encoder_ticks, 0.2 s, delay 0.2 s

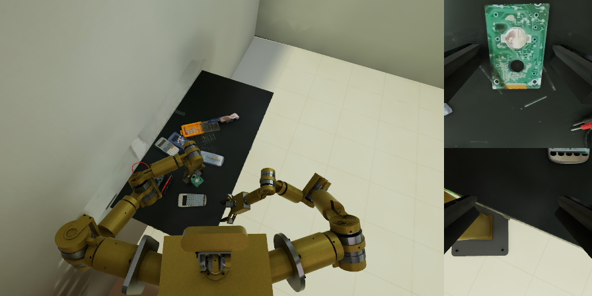R joints -54 73 44 -115 50 95 -9, 245 -31 55, 1 50 -86, 100 -2 0, 81. L joints 20 98 -21 -47 -58 95 71, 463 120 8, 1 1 -100, -69 73 0, 75. Camera -113 -6 1324, 51 -2 -86, -3 -100 1
1437,2881,2554,737,2613,3127,1947,81,2270,3162,1804,1518,1383,3125,2858,75

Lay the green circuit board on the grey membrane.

1437,2881,2554,737,2613,3127,1947,82,2275,3162,1805,1521,1386,3120,2858,65
